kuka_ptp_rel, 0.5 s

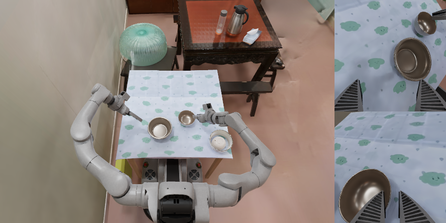R joints -39 -61 -51 -100 95 -51 -17, 626 -173 70, 50 37 -78, 35 -91 -21, 29. L joints -17 55 108 -71 -62 62 -62, 554 266 169, 2 -47 -88, -57 -73 37, 119. Camera -130 21 1375, 52 1 -85, 1 -100 -1

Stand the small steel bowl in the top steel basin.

R: PTP_REL {A1 0.34, A2 3.20, A3 -1.55, A4 3.07, A5 -2.93, A6 1.06, A7 0.67}
R: GRIP(19.5)
L: GRIP(120.0)
